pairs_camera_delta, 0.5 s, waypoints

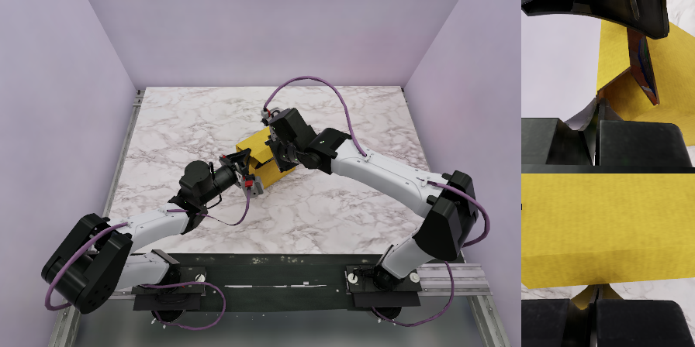R 52 -39 784, -34 -12 93, 85 -46 25, 0. L -33 -59 771, 77 -54 35, 28 77 58, 2. Camera 848, 0 -48 -88

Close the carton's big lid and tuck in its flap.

R: position x=+12 y=+10 z=-24 rotation rx=+1.8 ry=-1.1 rz=+1.1 | L: position x=+4 y=+3 z=-3 rotation rx=+0.0 ry=+0.7 rz=+1.3 grip=-2
